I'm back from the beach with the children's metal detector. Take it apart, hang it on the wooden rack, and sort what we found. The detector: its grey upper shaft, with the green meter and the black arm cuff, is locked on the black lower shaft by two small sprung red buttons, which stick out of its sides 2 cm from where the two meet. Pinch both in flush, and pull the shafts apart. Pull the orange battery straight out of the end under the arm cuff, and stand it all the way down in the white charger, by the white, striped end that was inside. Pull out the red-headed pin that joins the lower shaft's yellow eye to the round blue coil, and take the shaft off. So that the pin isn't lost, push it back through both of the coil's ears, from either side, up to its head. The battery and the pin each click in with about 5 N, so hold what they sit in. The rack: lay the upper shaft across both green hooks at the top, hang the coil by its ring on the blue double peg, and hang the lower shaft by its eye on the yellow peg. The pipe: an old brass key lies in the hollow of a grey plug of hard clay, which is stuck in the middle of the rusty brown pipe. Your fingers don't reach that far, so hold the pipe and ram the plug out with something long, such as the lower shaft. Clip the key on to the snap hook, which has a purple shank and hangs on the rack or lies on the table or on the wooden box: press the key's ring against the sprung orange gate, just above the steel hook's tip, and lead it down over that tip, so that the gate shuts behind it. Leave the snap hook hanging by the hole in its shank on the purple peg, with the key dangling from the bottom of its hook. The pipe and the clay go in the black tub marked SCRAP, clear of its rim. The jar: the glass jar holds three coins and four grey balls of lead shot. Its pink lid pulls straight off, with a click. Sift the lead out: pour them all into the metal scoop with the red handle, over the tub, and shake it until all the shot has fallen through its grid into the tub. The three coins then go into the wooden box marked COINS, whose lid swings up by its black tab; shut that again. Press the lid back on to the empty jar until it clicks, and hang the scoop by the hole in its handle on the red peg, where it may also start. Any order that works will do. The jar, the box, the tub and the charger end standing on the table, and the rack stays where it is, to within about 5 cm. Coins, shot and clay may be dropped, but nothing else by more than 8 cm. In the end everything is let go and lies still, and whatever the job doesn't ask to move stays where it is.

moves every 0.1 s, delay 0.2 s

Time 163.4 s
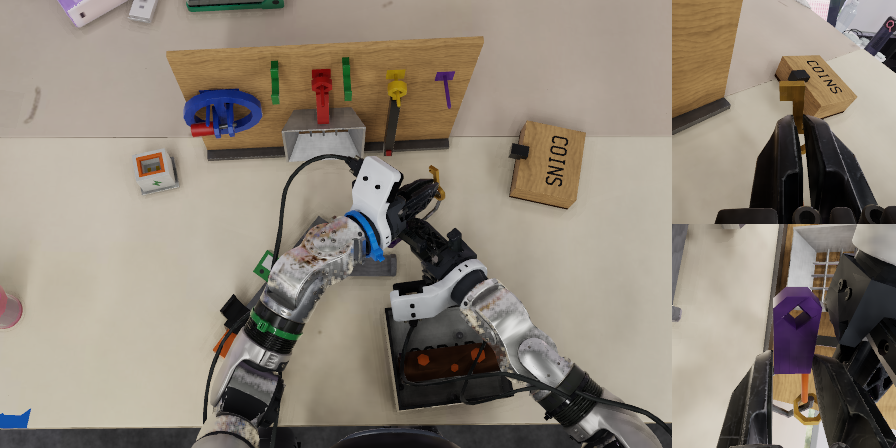C573 R527720316446539575486408537022e582703247 L536715329574529560567463435005e479708264

R503503500
R502503500
R502502500
R502502500
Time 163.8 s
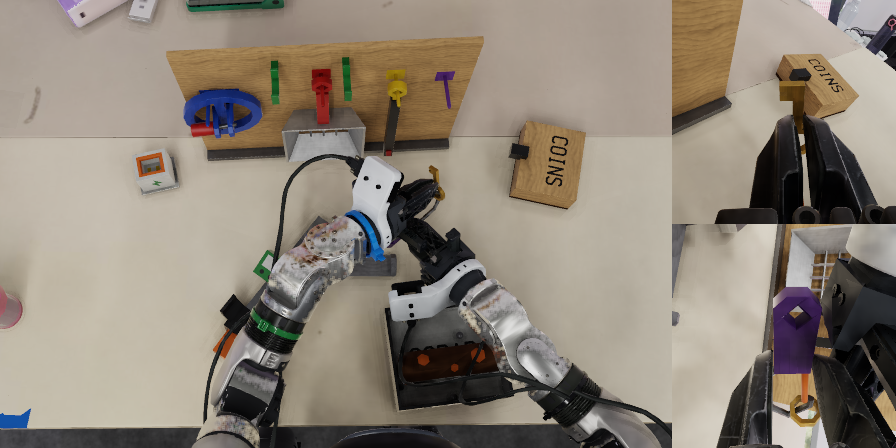C573 R527721316446539575486408538022e582703247 L536715329574529561567464436005e479708264

hold
hold
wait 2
L500499500501500500519
L500500500501500500519
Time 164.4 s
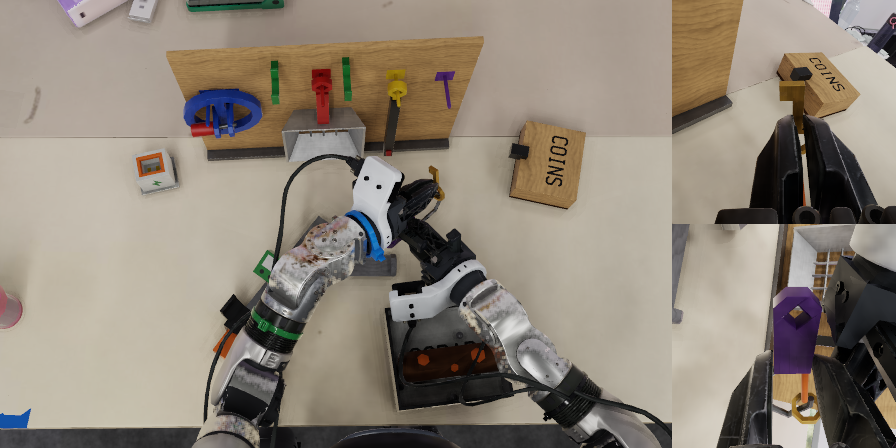C573 R527721316447540575486409538022e582703247 L536716329574530561567464435007e479708264

L500499500501500500515
hold
hold
hold
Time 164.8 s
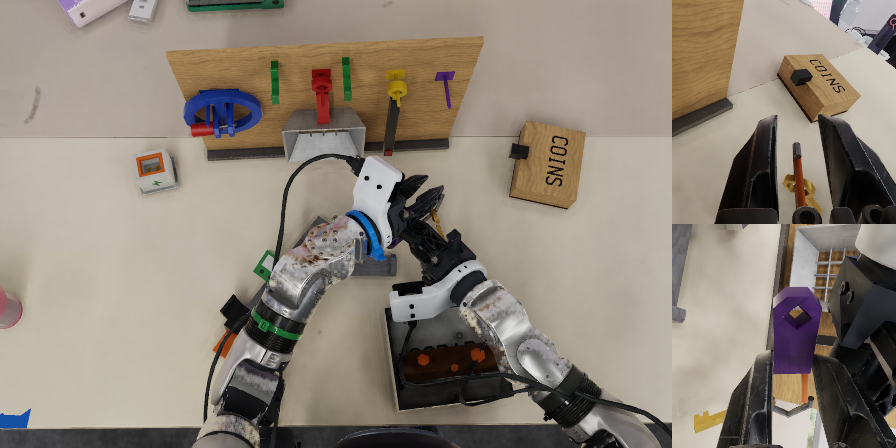C573 R528721316447540575486409539022e582703247 L536715329574529561568465435023e479708264

hold
hold
hold
L486497489
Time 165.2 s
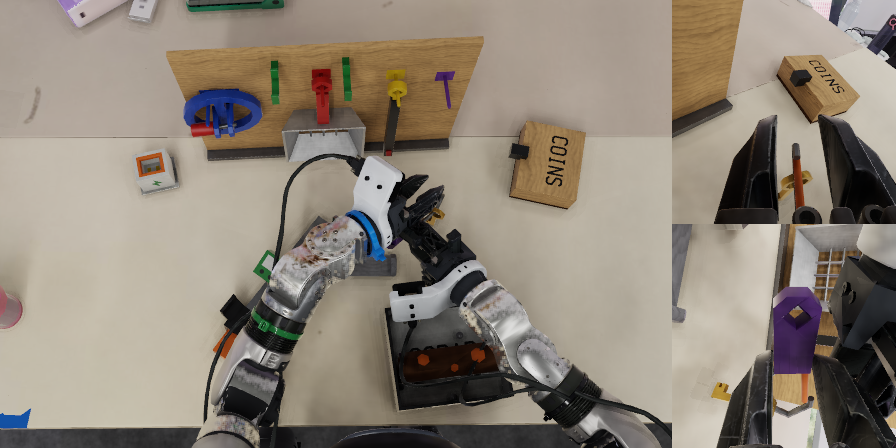C573 R528721316447540575486409538022e582703247 L536715329574529561567465435023e478708264

L474492479
R512496506497509510490 L466489480502503503500
R524492511494518520490 L469488487504507506500
R526488516492523529490 L471496498506511512509
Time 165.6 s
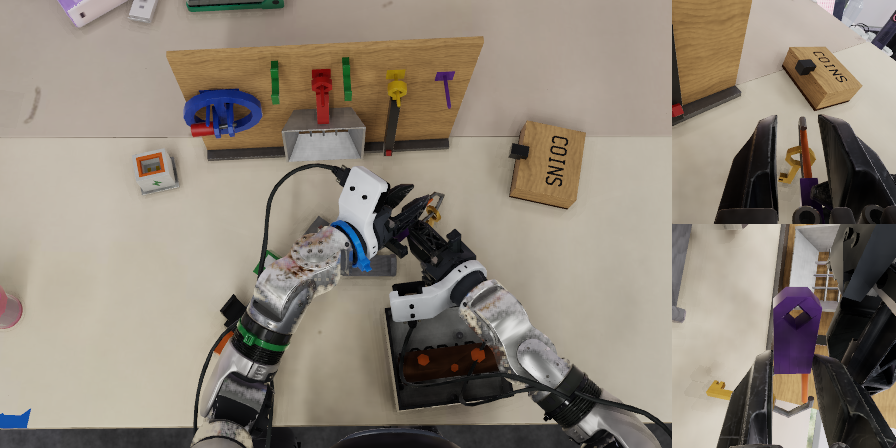C573 R530721317449538577493409540022e582704246 L527714324573531561568469434023e471708262

R522484519493523532490 L474502504506514516509
R513481520494521534490 L477507506506515519510
R510482521494521534490 L477513506504515520505
R507482521494520534490 L483518498502516519507
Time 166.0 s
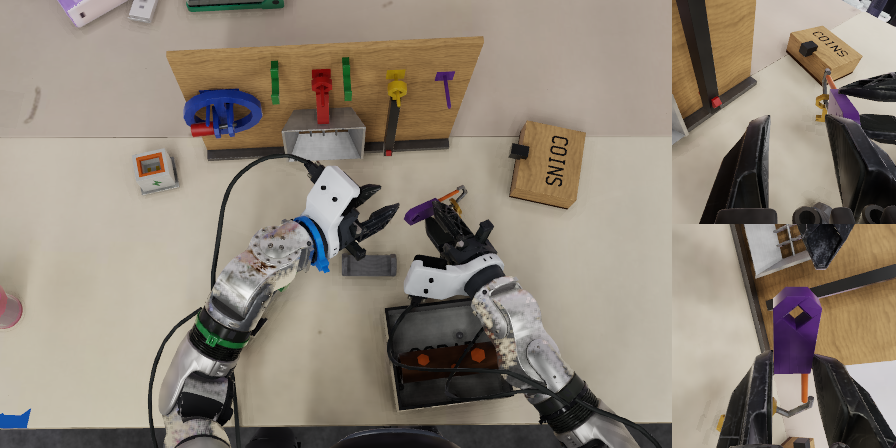C573 R536716323457529586532416544022e578708244 L519713324576540552561484422033e463704264

R505481521494519534490 L487521493500516518505
R504481520493518534490 L492523487499517518507
R503482520492517535490 L493523486499517518500
R503482519492517535490 L493523484498518518505
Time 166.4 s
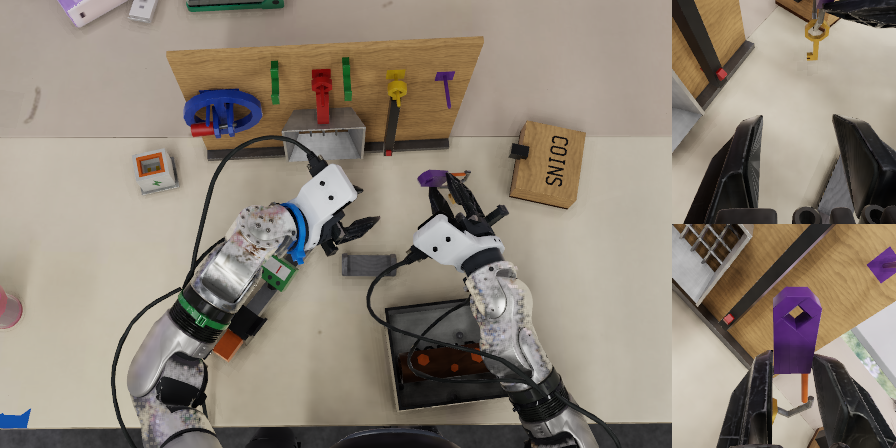C573 R537709331469519593573442536022e567713248 L515720321575556535545497411041e458697268

R502482518491516535490 L493522484498517518500
R501482517490515534490 L492522484498517518500
R500482516489515534490 L492522484498517518500
R498490510492509521490 L490521484497517518500
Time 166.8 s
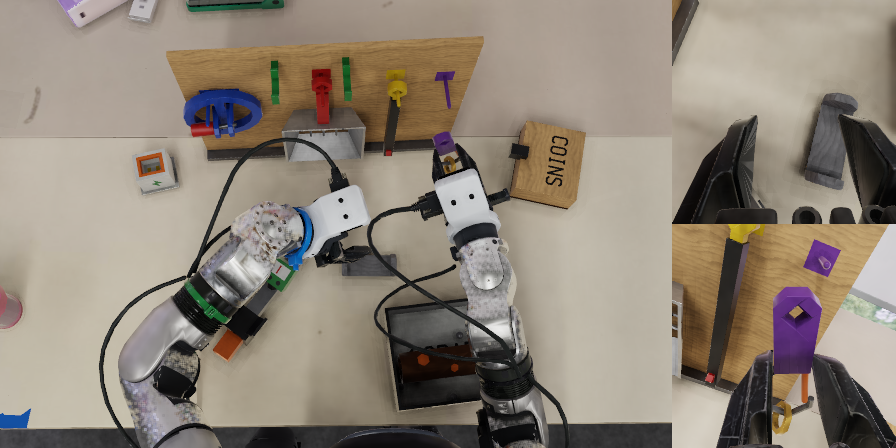C573 R539701338482518597596482521022e555714255 L515728314567572516522501403046e458693271

R496499503495503509490 L490521485497517518500
R495502500 L492513492499510512500
R490497499501497500490 L494506499500503506500
R488497499501496500490 L497499504
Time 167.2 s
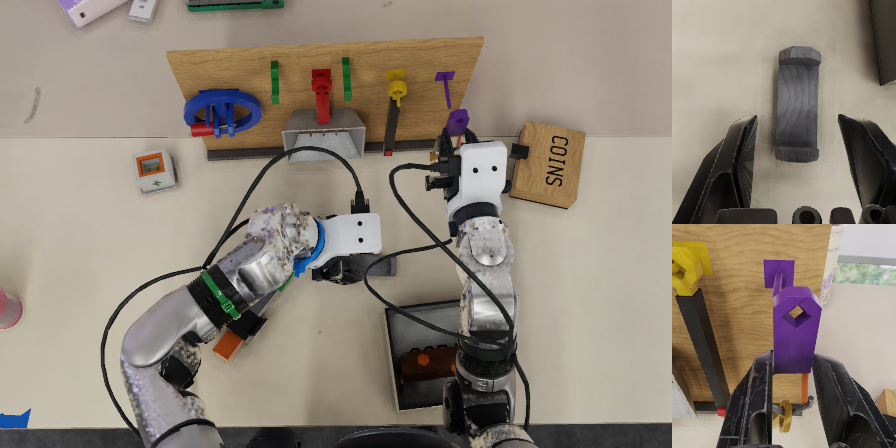C573 R541699340490522597599501510022e547712260 L512735307552585500501500400046e459690273

R488497499501496500490 L498497506
R490497500501497500490 L498496507
R493497500 L498496507
R496497500 L499497506
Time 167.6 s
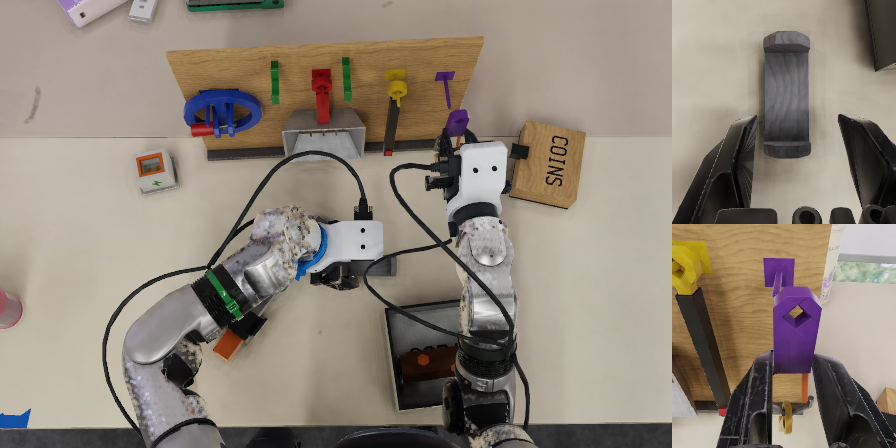C573 R540700340488522597599501512022e547712260 L512736307552586500501499400046e459690273

R498497500 L499498504
R499497500 L499498502
hold
hold
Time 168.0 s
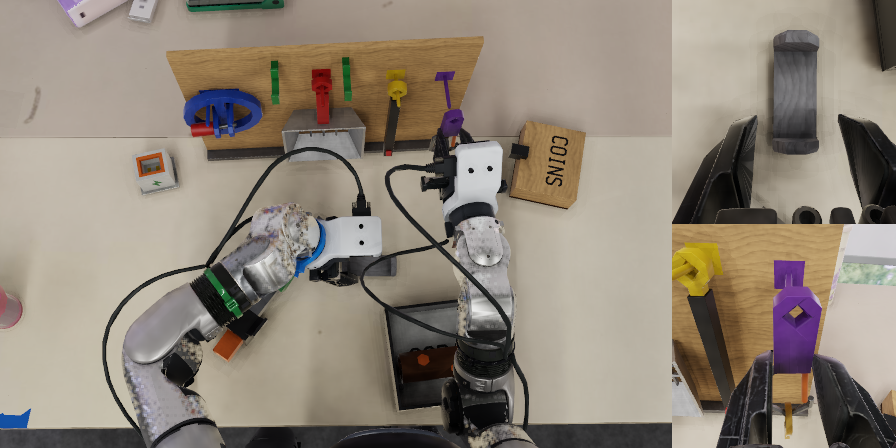C573 R539699340487522597599501513022e547712260 L512735308552585501502500400046e459689273

hold
hold
hold
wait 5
R499501502 L504506500500501499500
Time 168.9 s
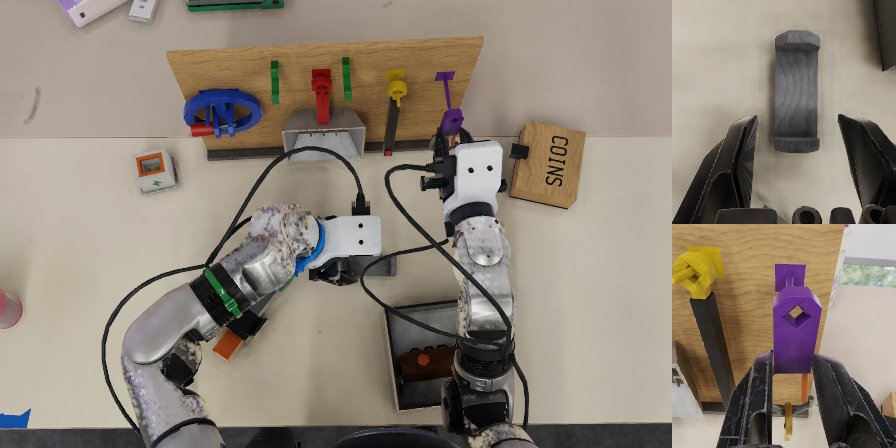C573 R539699340487522597599501513022e547712261 L512735308552585501502500400046e460690274

R497502504 L508512500
R498502504 L511517500500502500500
R499503502 L511520499
R501502501 L508517499
L505514499
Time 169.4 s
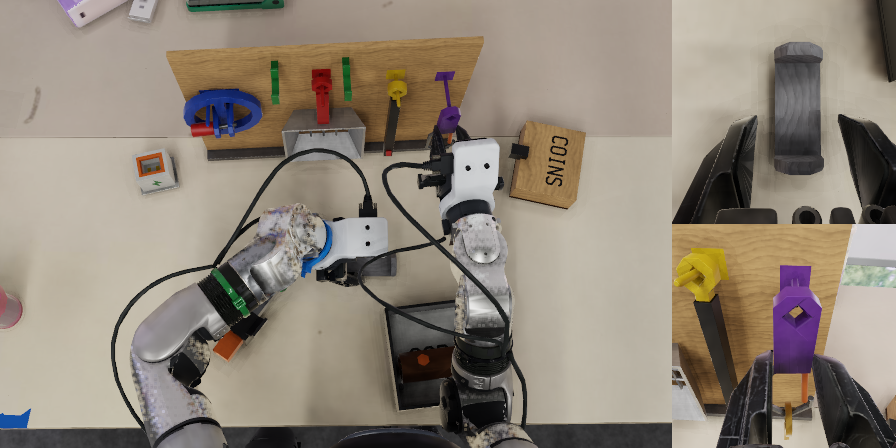C573 R538699341487521597599502513022e546711261 L516739308553585500500500400046e462691274

R501502500 L502509499
L501506499
L500504499500501500460
L501503498500501500460
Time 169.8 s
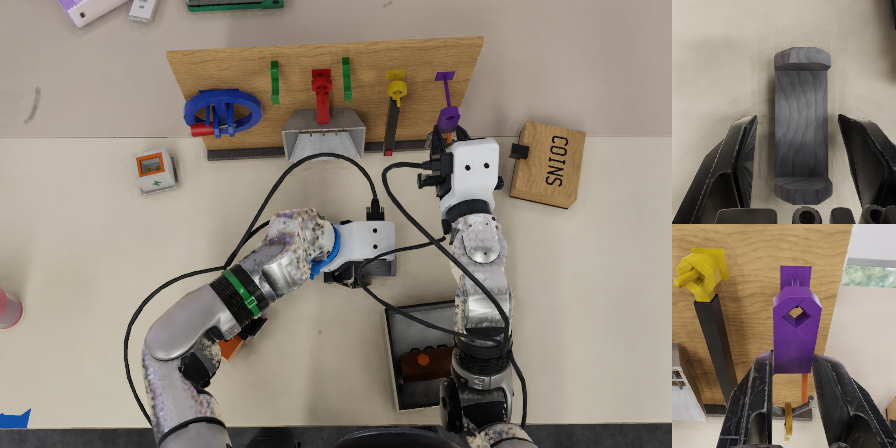C573 R538699341487521597599502513022e546711261 L516741308552585501501501400046e464692274

L501503497499501500467
L501503498499501501472
L501503498499501500472
L500503498500501500472
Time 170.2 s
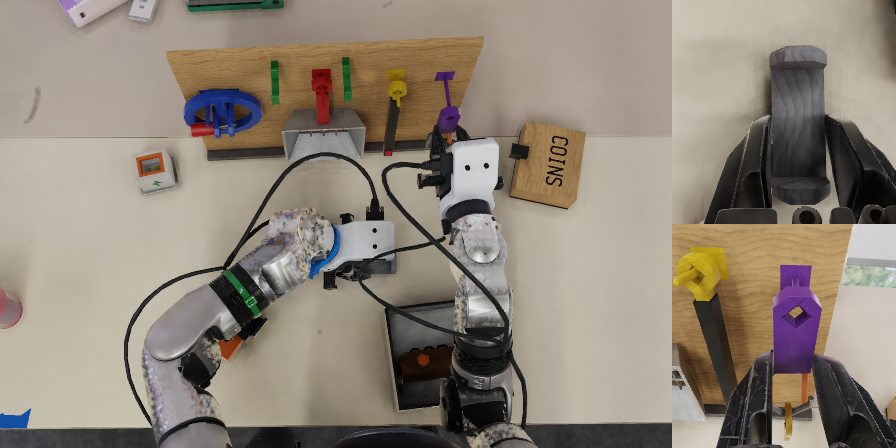C573 R538699341487522597599502513022e546711261 L516741308553585501500501400028e464692274

L500503498
L500503498
L500503498
L499503498
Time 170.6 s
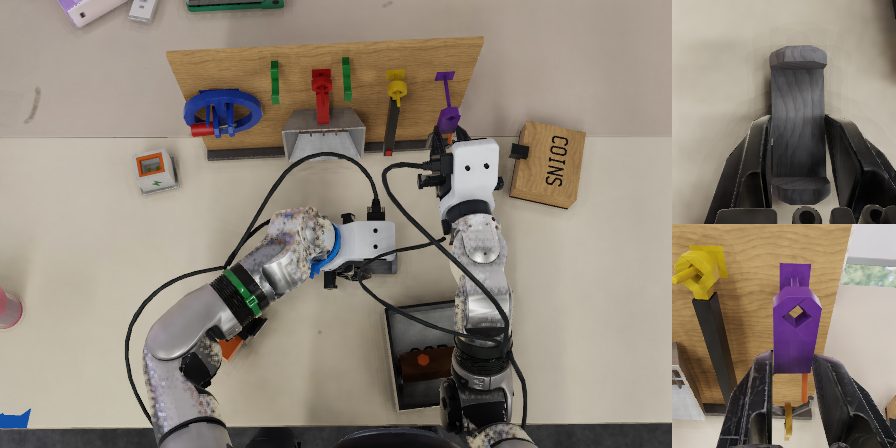C573 R538699341487522597599502513022e546711261 L517741308553585501499501400028e464692274

L499502498
L499503498
L499503498
L499503498
L499503498
L499502498
L500503498
L500502498
L499502498
R500500501 L499503498
R500499503 L499503498
R500499506 L499503498
R499498508 L500502498
R500498509 L499503498
R500499510 L499503498
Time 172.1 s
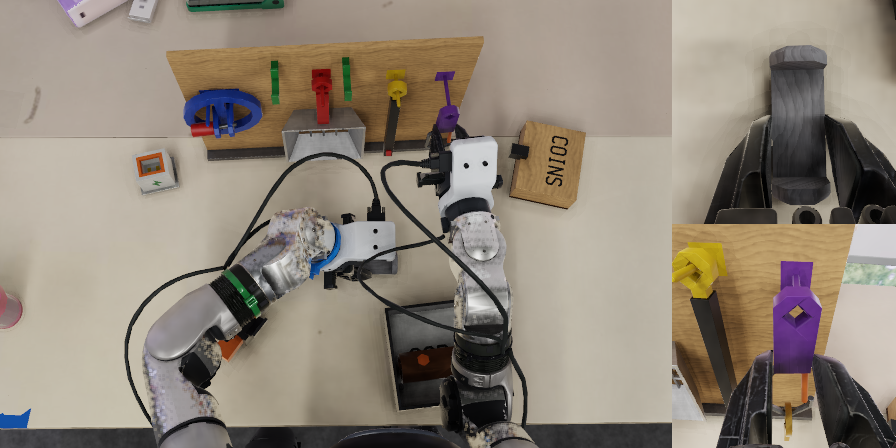C573 R538700342486522597599501514022e546711261 L517741308553585501499502400028e464693274

R500499507 L499502498
R500498503 L499502498
R500498501 L499502498
R499498501 L499503498
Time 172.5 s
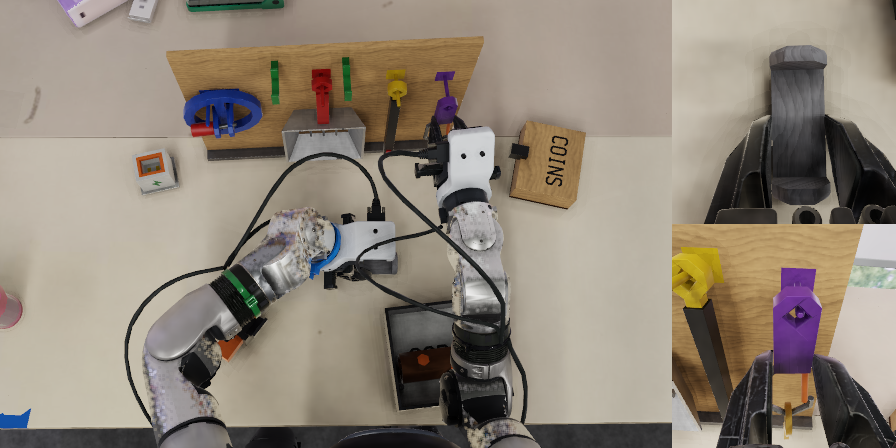C573 R538700345487522597599501513022e546710263 L517741308553585501499502400028e464693274

R499498501 L500502498
R499498501 L499502498
R500498500 L499502498
L499502498
L499502498
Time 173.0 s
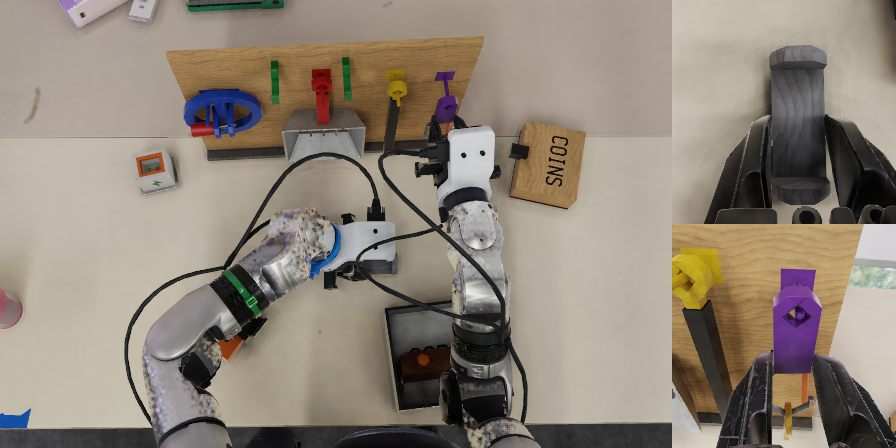C573 R538699345487522597599501513022e546710263 L517741308553585501499502400028e464693274

L500502498
L499502498
L499503498
L499502498
L499502498
L499502498
L499502498
R500500505 L499502498
R499501510 L499502498
R499502513 L499502498
R499503514 L499502498
R499504509 L499502498
R499505505 L499502498
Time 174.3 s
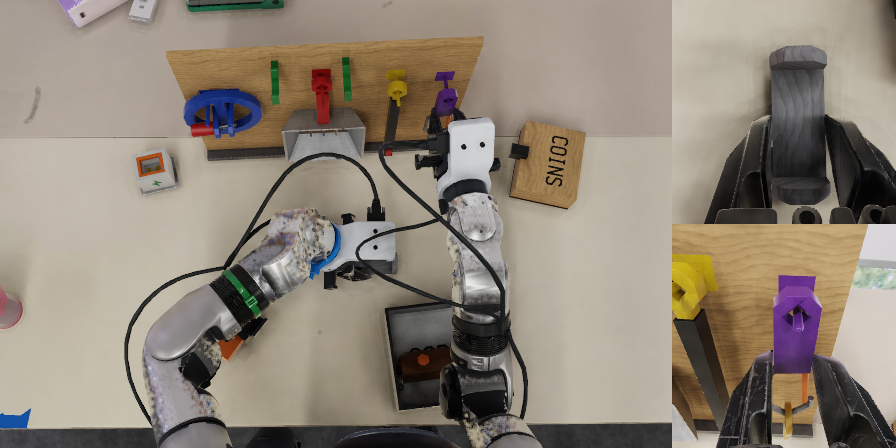C573 R538700349487522597599501513022e546709265 L517741308553585501499502400028e464693274

R500504501 L499503498
R500504500 L499503498
R500503500500500500517 L499502498
R500503500500500500517 L500502498
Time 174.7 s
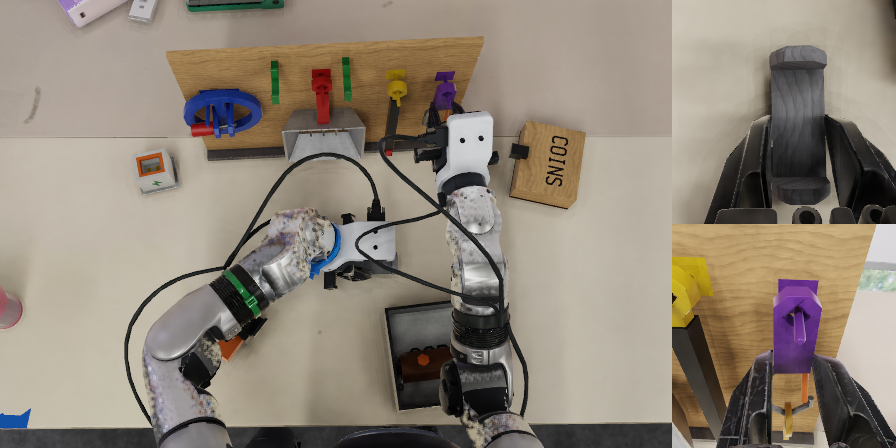C573 R538700349487521597599501513022e546708265 L517741308553585501499502400028e464693274

R500504500499500500514 L499502498
R500505500 L499502498
R500505500 L499502498
R500504500 L499502498
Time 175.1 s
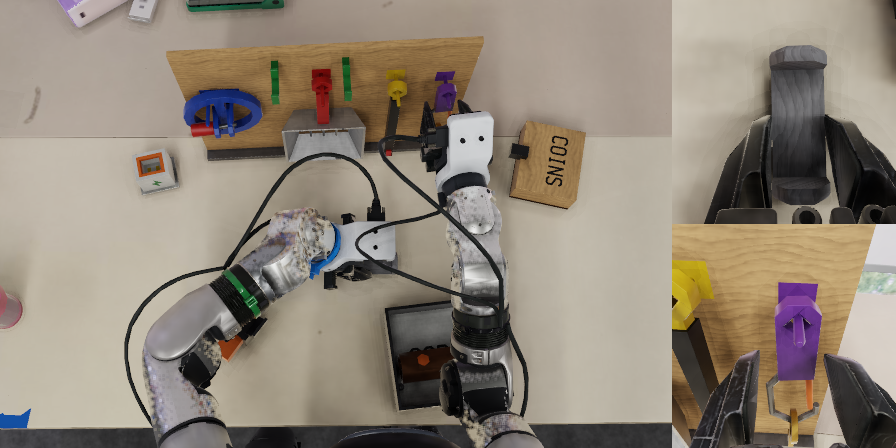C573 R538700349487521597599501513037e546708265 L517741308553585501499502400028e464693274

L499502498
L499502498
L499502498
R502497485 L499502498
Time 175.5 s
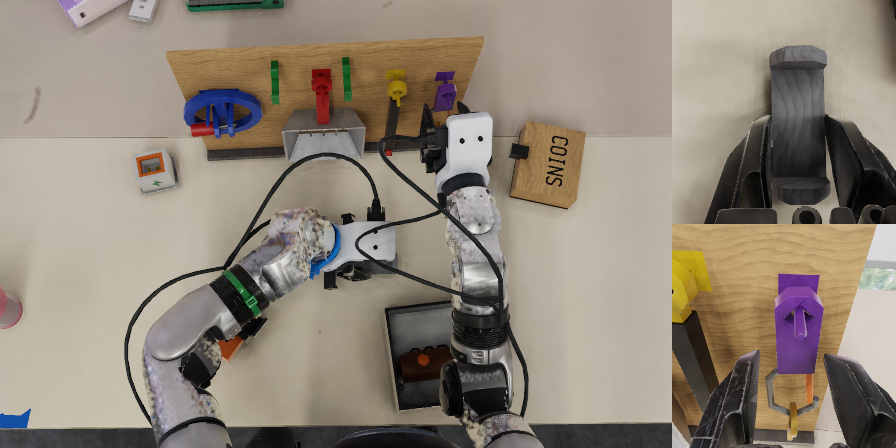C573 R538701349487522597599501513037e547709263 L517741308553585501499502400028e464692274

R504494471 L499502498
R502492466502491497506 L500485498
R497493471504481494506 L500467497
R492501478504467490513 L513457490500499495490
R487505481503457489510 L527454485502499489490
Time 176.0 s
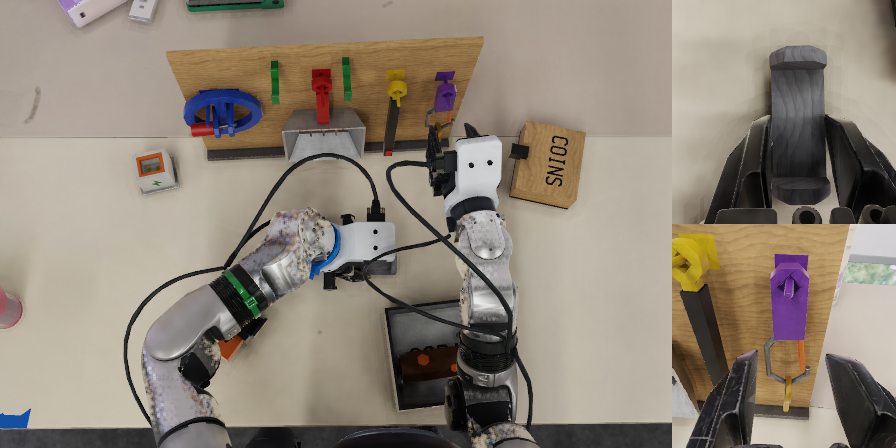C573 R540701339476522594597496526044e554711260 L516737307551586501499501400028e463692274

R488507479502452488510 L537460477504499484490
R491511475499451488505 L540464474505498482490
R495507482499468493500 L541472468504497482490
R499502492500485498500 L539477466503496483490
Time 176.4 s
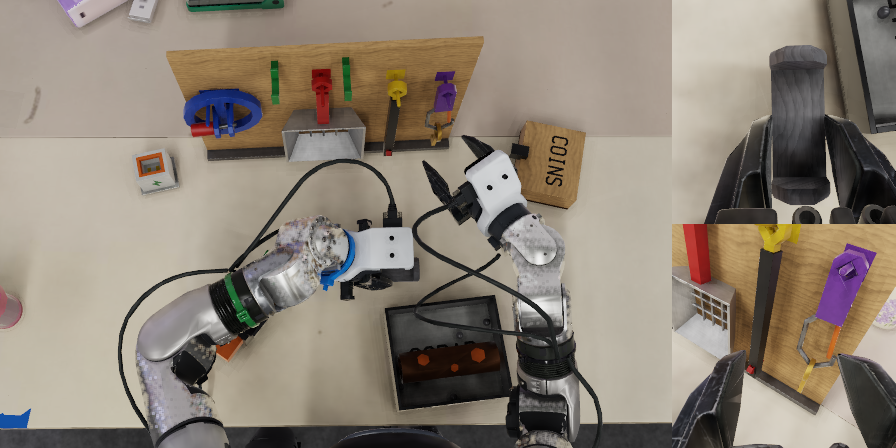C573 R536704333437528572571484568055e567709258 L526727300563578503501504400028e464693273

R499497498501497501500 L533495465500493486490
R503496501 L528510466498491489490
R503496501 L517510480499493494490
R503496501 L508502493502497497490
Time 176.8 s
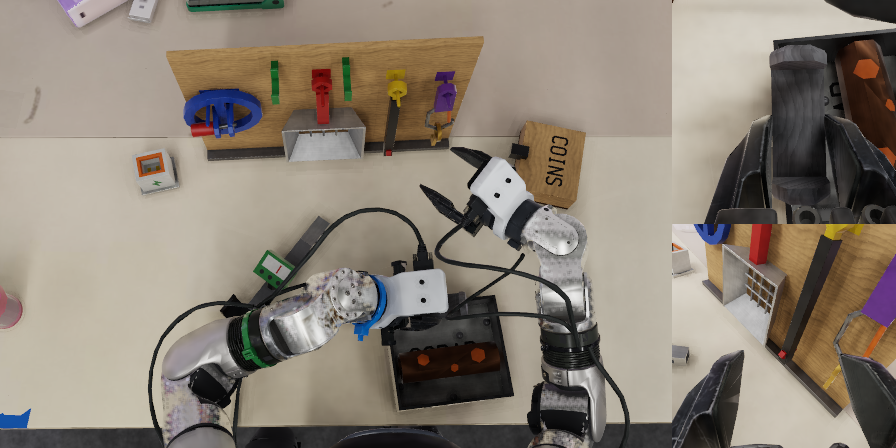C573 R535705330428530563561483577055e571706258 L540727286576565508510500401028e468703267

R503496501 L501497502503499500490
R503497501 L501497500
R502498501 L501497500
L501496500
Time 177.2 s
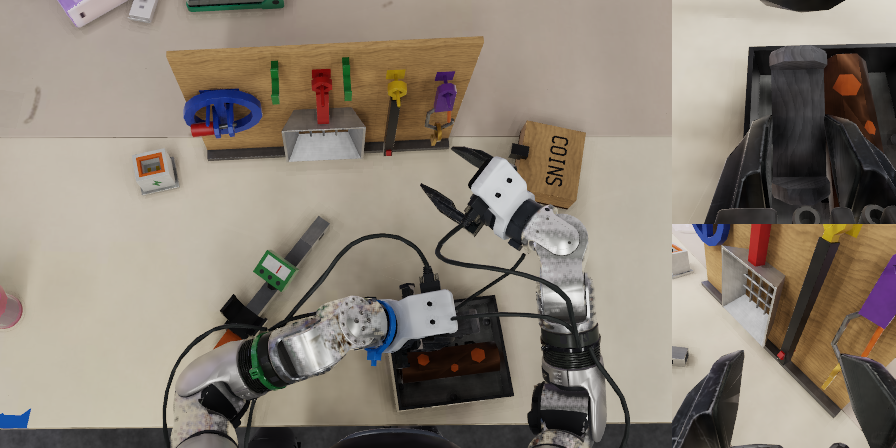C573 R536704330429529564562483577055e571706258 L541727285576565511513501401028e470707264

L501497500
L501498500
L500499501
hold
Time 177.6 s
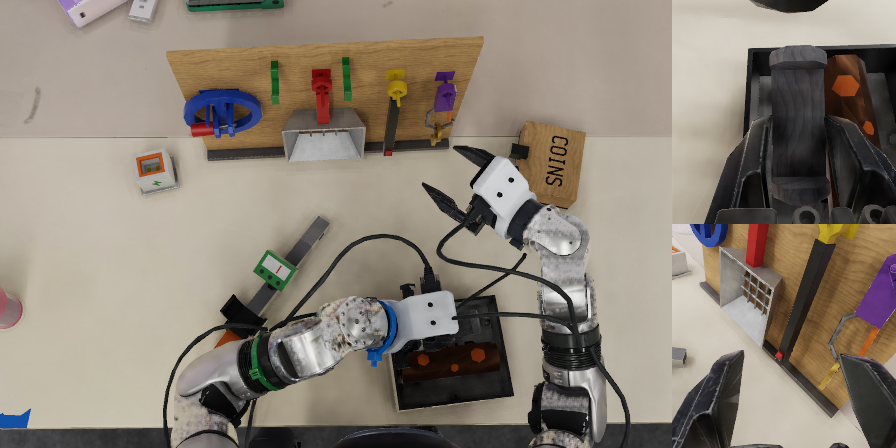C573 R536704330429529564562483577055e571706258 L541727285576564511512502401028e470707264

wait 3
L500506500500501499490
L500512501
L500518501501501499490
L500519500
L500513500
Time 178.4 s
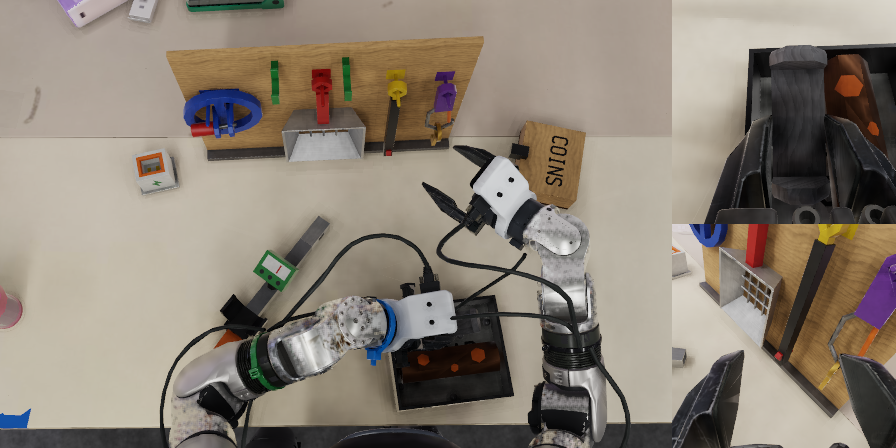C573 R536704330429529564562483577055e571706258 L541729286577563510512502401028e469707264

L500508500
L499504500500500500514
L499503499499500500509
L499503499499500500507
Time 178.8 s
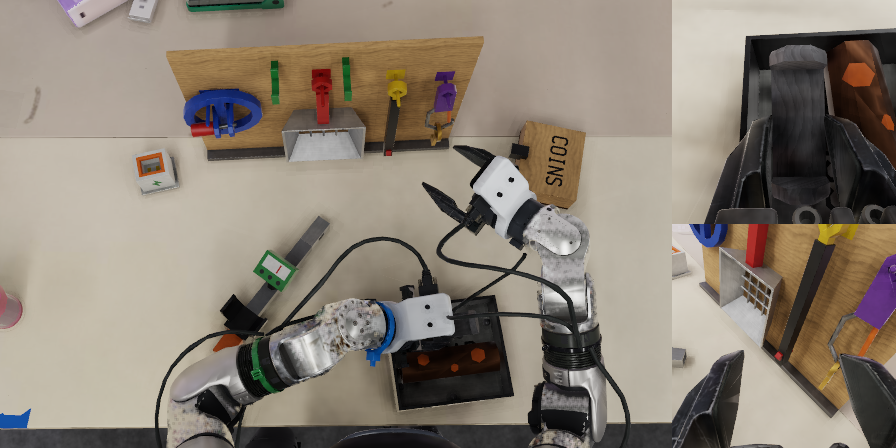C573 R536704330429529564562483577055e571706258 L542732286578562511511503401033e468708262

L499503499
L499502499
hold
hold
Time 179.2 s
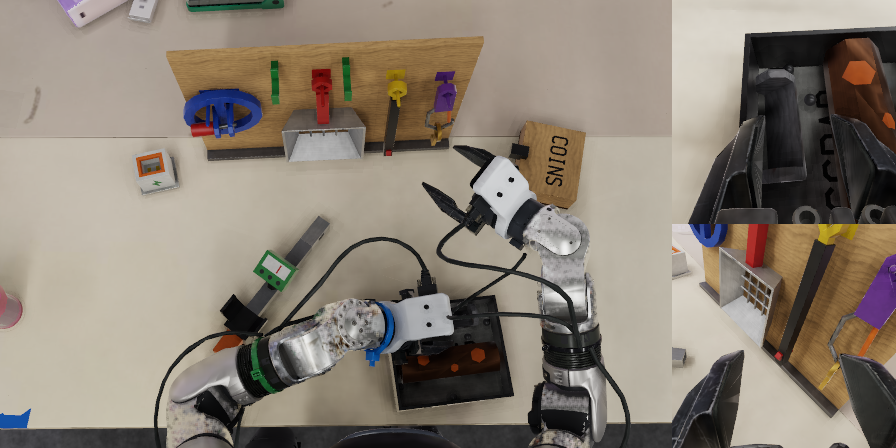C573 R536704330429529564562483577055e571706258 L542732286578562510511503401037e468708262

hold
L491482499
L483463498
L465455510498494493500
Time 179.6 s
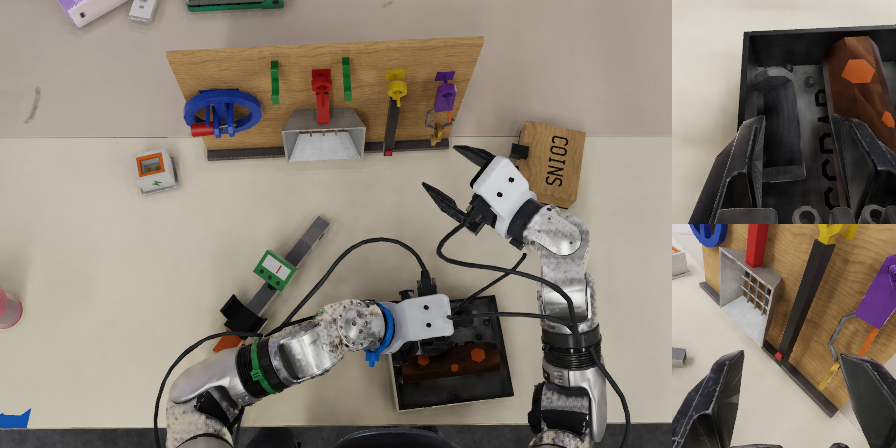C573 R536704330429529564562483577055e571706258 L540730286577563511512503401037e465707261

L451460520495489485500
R482510489501498497500 L438468531496484480500
R463519477503497494500 L439465533499483476500
R449525466505496492500 L436464533504482476505
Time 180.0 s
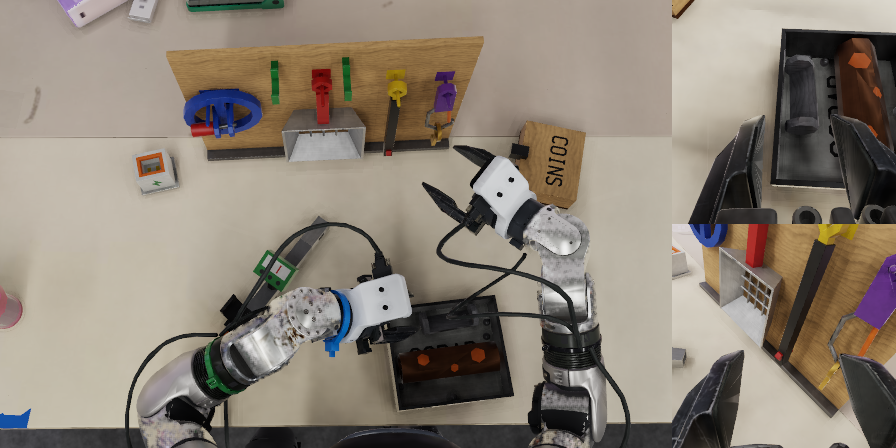C573 R533706329429529564561482577055e570709255 L521719292583552520526495404037e455705255

R447524464507496492500 L432464533507481476505
R448523462507496494500 L427465526511480477505
R448522459506496495500 L423465520513479476500
R449520456506497496500 L420467509516478477500
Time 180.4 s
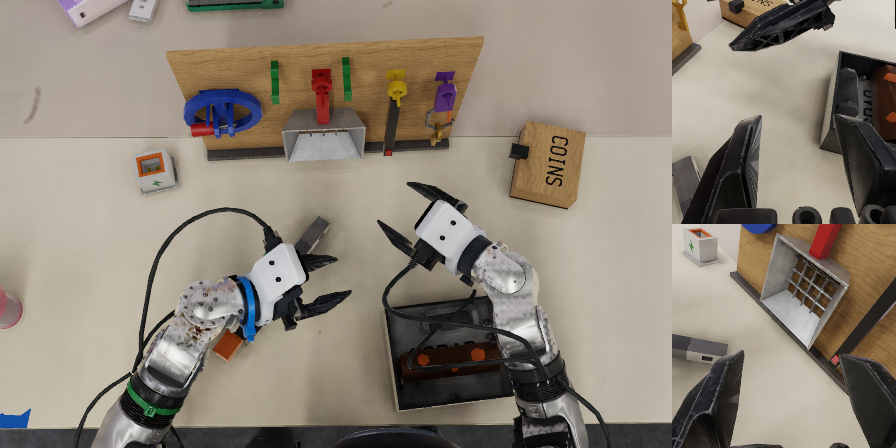C573 R518714318429531563557474578055e566714248 L501712300587531538543490410042e447705241

R449518454505498497500 L419467502518477477500
R447516454505499498500 L419468493520475478500
R444513456505499499500 L418469489521473480500
R461507470504499500500 L445478491515482488500
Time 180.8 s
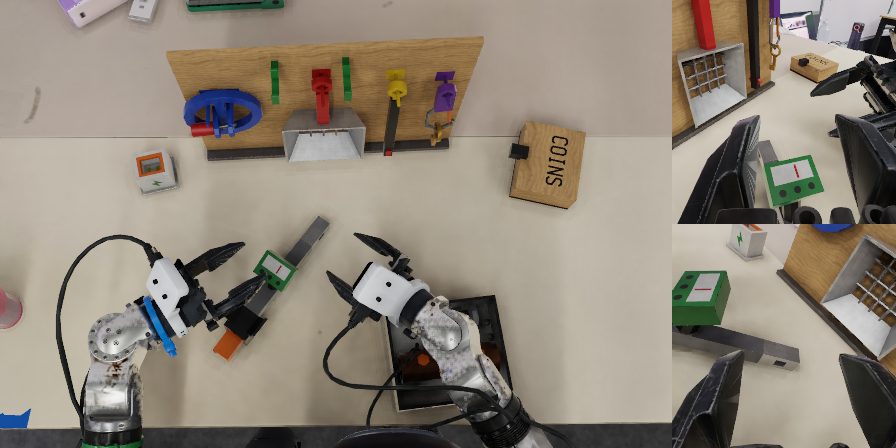C573 R500722302429531564555467577055e560718239 L471702300574496567566490426043e448707227

R479504483 L472487495508491495500
R493503492 L492494498503498498500
R495501494 L497497498
R495500494 L498498499
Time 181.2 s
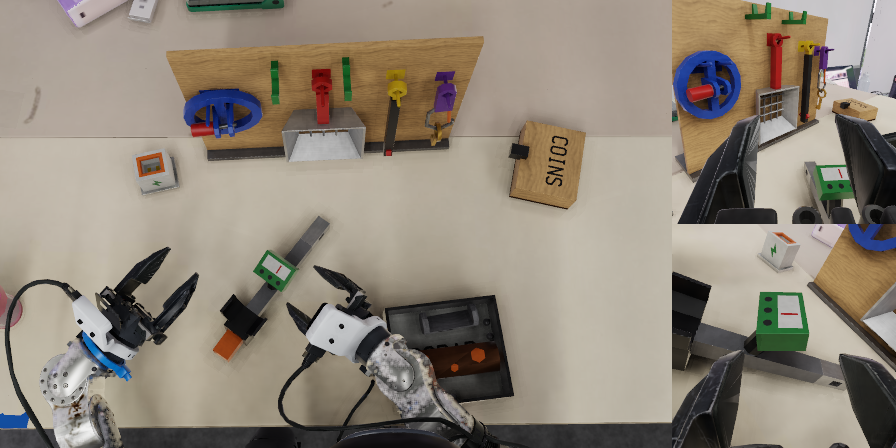C573 R494724297429529564555465576055e556719235 L461698299566485574574493433043e450709222

R496500494 L498498499
R497500496 L499499499
R498499498
R498499499
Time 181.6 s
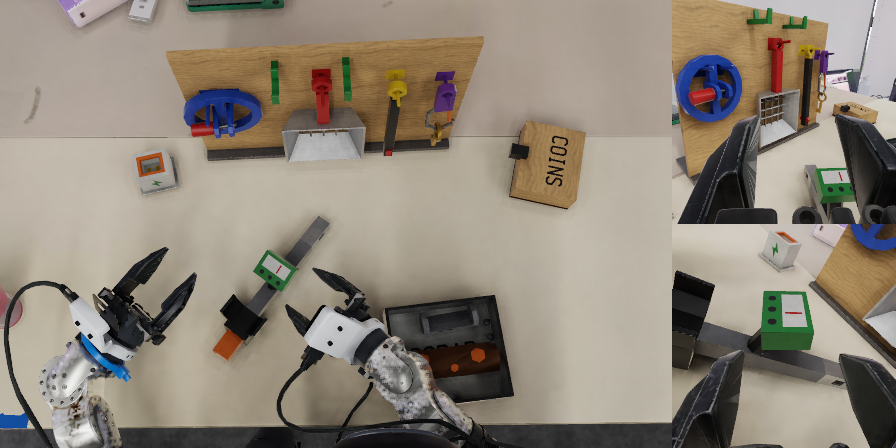C573 R493724296429530564555465576055e556719235 L461698298565483574574492433043e450709222

hold
hold
hold
hold
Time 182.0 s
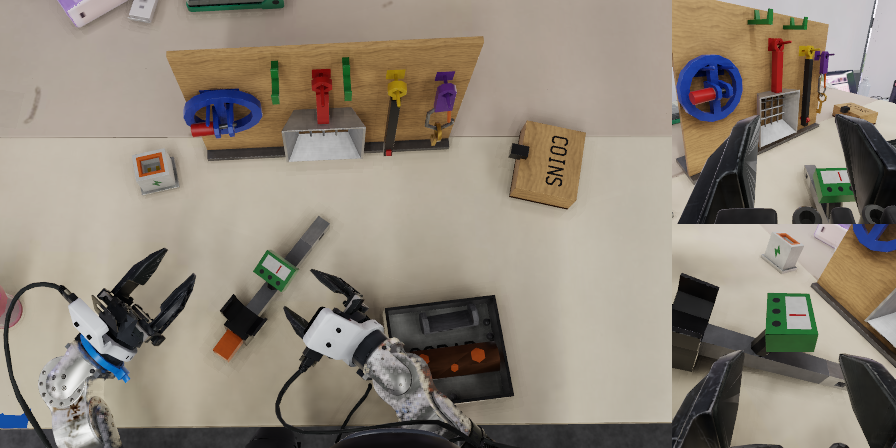C573 R493724296429529564555465576055e555720236 L461698298565483574574492433043e450709222

R494502506
R487504512499499500500
R482507516499499500506
R481510516498499500506
R485509512
R490507509
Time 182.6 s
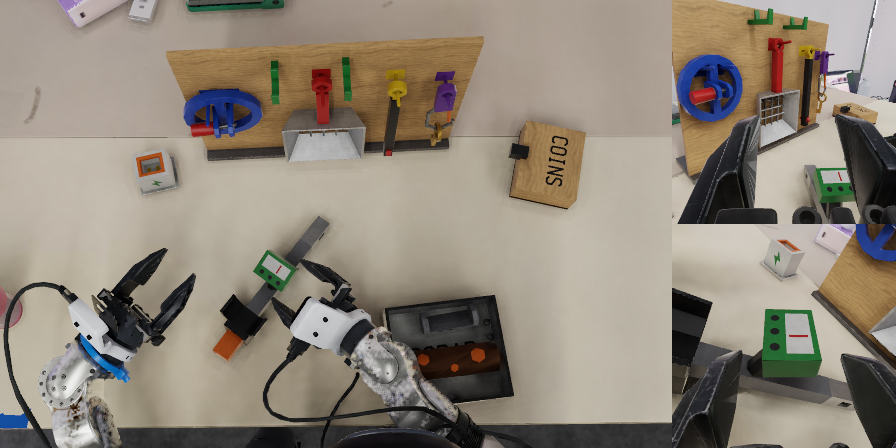C573 R486725301428528563554465577060e551719239 L461698298565483574574492433043e450709222

R497504505
R499502503
R500500502500500500460
R500500502500500500460
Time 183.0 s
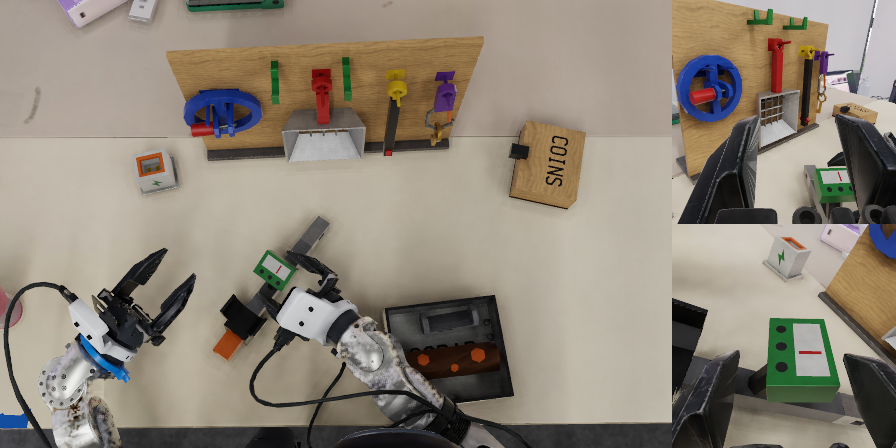C573 R485726302428529563553465577060e549719241 L461698298565483574574492433043e450709222

R500500502500500500460
R499501501499499500466
R500501501499499500466
R500501500499500500466
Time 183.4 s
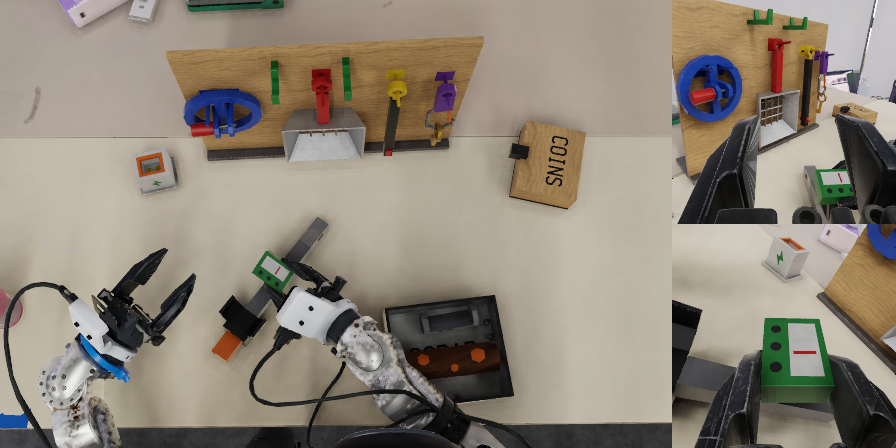C573 R485726303428529563553465577034e549719242 L461698298565483574574492433043e450709222

hold
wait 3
R504484503499500502490
R508468507499500504490
R521464519498501511490
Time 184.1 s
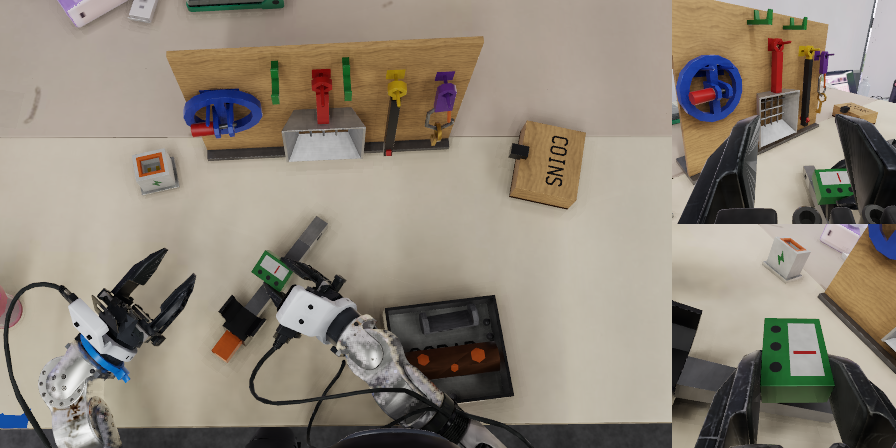C573 R485725303428531562553467578034e550719243 L461698298565483574574492433043e450709222

R530466528498501517490
R538475533495502522490 L513502496506500506500
R540476535495503524490 L525504492512499511500
R539475530494502527490 L536506488517499515500
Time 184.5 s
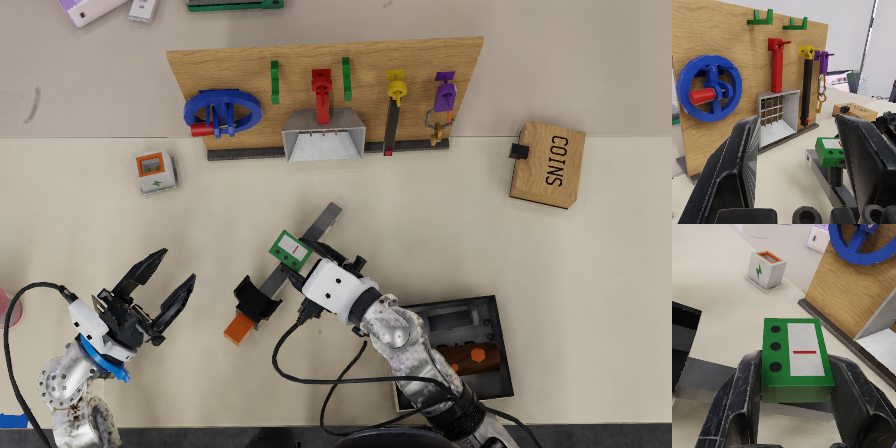C573 R495717312425522562560483579034e552718245 L463698298565482573574496433043e453710221

R538474526494501529490 L538506487517499515500
R533470517493498532490 L540506486517500513500
R529468512493495533490 L540506486516500512500
R517475506497496523490 L541505485516501510500
